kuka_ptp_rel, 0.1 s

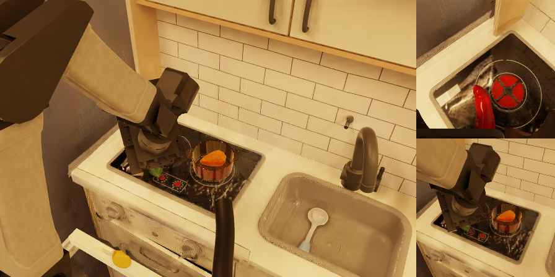R joints 1 101 46 -7 -28 -42, 339 60 86, 40 47 -79, 77 -64 0, 55. Camera -87 -303 667, 64 37 -67, 50 -87 0

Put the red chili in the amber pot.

GRIP(53.6)
